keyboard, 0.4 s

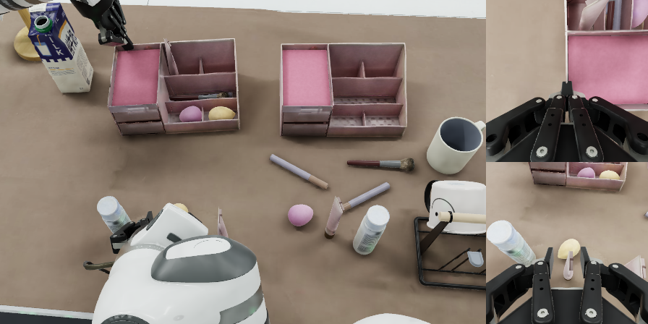R -161 716 315, -10 70 70, 99 0 15, 37. L -281 749 737, 26 97 1, 3 0 -100, 3. Camera 863, -3 86 50, 100 4 0

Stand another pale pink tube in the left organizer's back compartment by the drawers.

R> f9 L> x3
